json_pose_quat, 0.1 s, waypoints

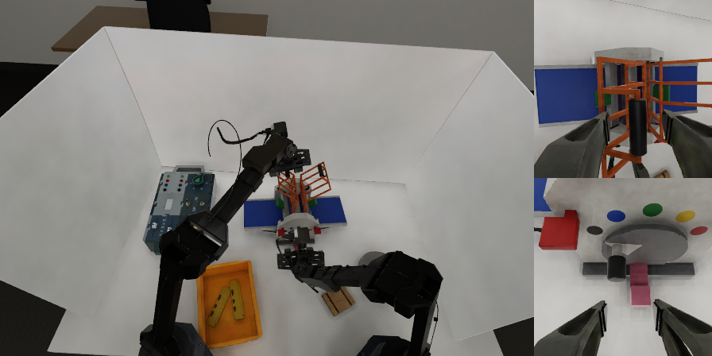R 334 -47 70, 68 7 -73, 13 -99 2, 37. L 485 7 315, 36 -16 -92, 11 -97 21, 43. Camera -73 63 980, 62 1 -78, 5 -100 3
{"right": {"position": [0.334, -0.047, 0.070], "rotation": [0.013, -0.927, -0.066, -0.369], "gripper": 0.037}, "left": {"position": [0.485, 0.007, 0.315], "rotation": [0.096, 0.977, 0.075, 0.177], "gripper": 0.043}}

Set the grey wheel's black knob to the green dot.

{"right": {"position": [0.353, -0.036, 0.080], "rotation": [0.027, -0.922, -0.057, -0.381], "gripper": 0.038}, "left": {"position": [0.485, 0.006, 0.314], "rotation": [0.097, 0.976, 0.076, 0.177], "gripper": 0.042}}
